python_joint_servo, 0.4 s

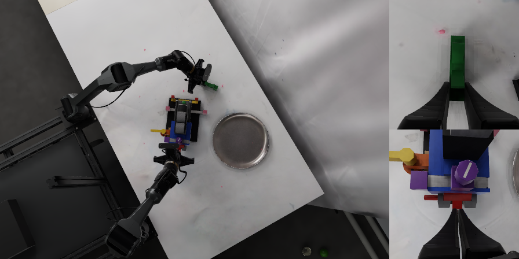R joints 29 91 -51 23 30 -49, 302 -84 121, 34 39 -86, 85 -53 9, 0. L joints -6 145 -119 -28 49 56, 566 156 28, 34 -37 -87, -74 -67 0, 18. Camera 310 -223 1442, 8 14 -99, 88 -48 0
right.servo_j([0.503, 1.596, -0.899, 0.407, 0.518, -0.850])
right.gripper.move(0.000)
left.servo_j([-0.100, 2.528, -2.070, -0.490, 0.863, 0.973])
left.gripper.move(0.018)

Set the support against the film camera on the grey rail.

right.servo_j([0.501, 1.598, -0.903, 0.412, 0.520, -0.852])
left.servo_j([-0.104, 2.525, -2.073, -0.486, 0.866, 0.966])
left.gripper.move(0.004)
